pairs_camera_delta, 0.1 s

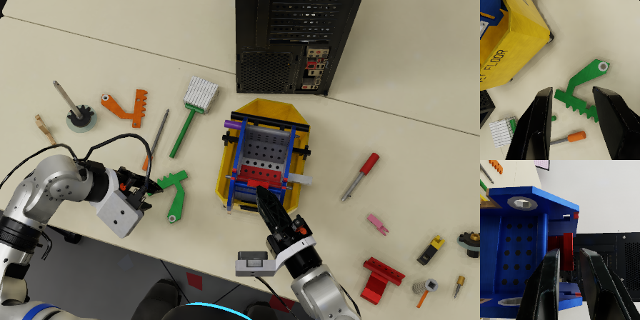R 32 52 761, -50 -80 33, 1 -38 -92, 16. L -149 63 855, 65 21 73, -59 74 31, 33. Camera 942, 0 -32 -95

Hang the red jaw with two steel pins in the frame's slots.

R: position x=+21 y=+1 z=-30 rotation rx=-0.3 ry=+4.7 rz=+0.2 grip=-1 | L: position x=+5 y=-9 z=+22 rotation rx=-2.2 ry=-9.1 rz=+4.8 grip=-1
